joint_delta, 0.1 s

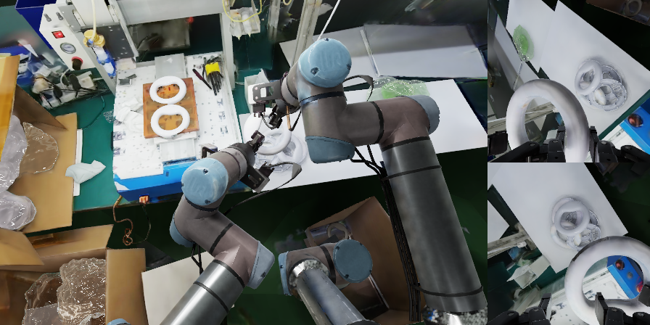R joints 69 -116 104 -102 -86 -53, 426 -302 432, 40 -8 -91, -49 82 -29, 51. L joints 22 -91 108 -151 -84 -81, 385 -210 366, 36 -61 -71, -14 71 -69, 29. Camera 93 -1 1033, 36 -22 -91, -51 -86 0

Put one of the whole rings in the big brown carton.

R501501499504499501501 L510500503498500489471
